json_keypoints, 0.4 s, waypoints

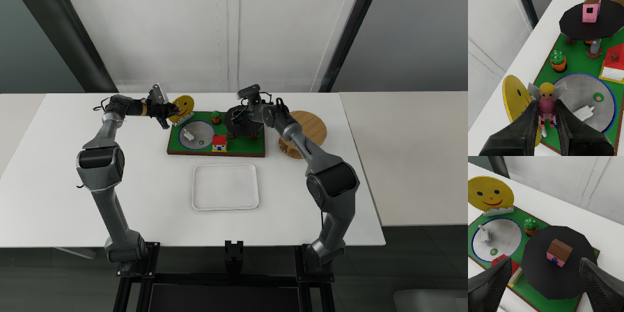R 471 -62 219, 64 36 -68, 49 -87 -1, 79. L 519 211 175, 47 -65 -60, -88 -40 -26, 20. Camera -137 -21 907, 52 0 -86, 0 -100 0
{"right": {"points": [393.7, -105.6, 300.1, 446.3, -18.7, 219.2, 494.9, -105.3, 218.6]}, "left": {"points": [462.4, 289.4, 246.2, 501.5, 203.5, 169.5, 536.3, 219.2, 179.9]}}

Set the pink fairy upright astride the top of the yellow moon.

{"right": {"points": [387.8, -133.4, 311.8, 445.1, -50.2, 230.0, 488.9, -140.4, 230.4]}, "left": {"points": [491.2, 293.9, 254.7, 550.7, 202.1, 203.6, 572.6, 218.3, 207.2]}}
